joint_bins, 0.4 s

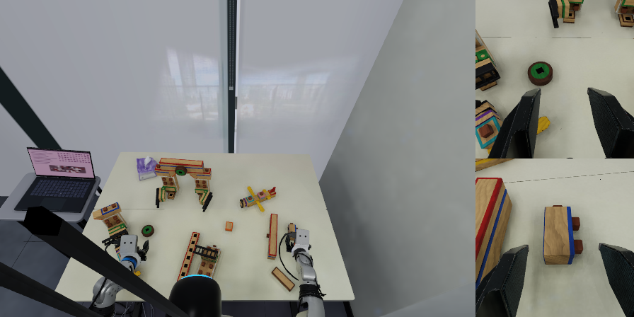R joints -16 -61 4 15 63 25 0, 352 -351 59, 85 -11 -51, -13 -99 -1, 58. L joints -10 60 33 -29 -91 71 33, 306 261 149, 86 0 -51, 0 -100 0, 40. Camera -62 -68 1000, 68 -4 -73, -3 -100 2

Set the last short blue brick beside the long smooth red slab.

112 140 139 154 115 118 137 183 128 128 128 128 128 128 128 125
